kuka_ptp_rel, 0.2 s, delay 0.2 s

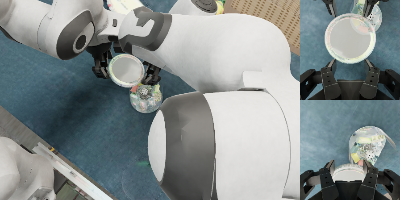R joints 20 27 20 -119 22 145 33, 429 161 78, -20 31 -93, -86 -51 1, 56. L joints -14 -8 18 -163 -6 157 21, 369 256 104, 4 -8 -100, -85 -53 1, 56. Camera 55 -116 902, 34 24 -91, 58 -82 0

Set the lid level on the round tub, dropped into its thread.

R: PTP_REL {A1 -2.63, A2 0.44, A3 0.27, A4 0.35, A5 0.32, A6 -3.06, A7 -5.12}
R: GRIP(55.8)
L: PTP_REL {A1 -0.19, A2 0.53, A3 -3.59, A4 0.48, A5 0.72, A6 -0.54, A7 -7.83}
L: GRIP(56.3)
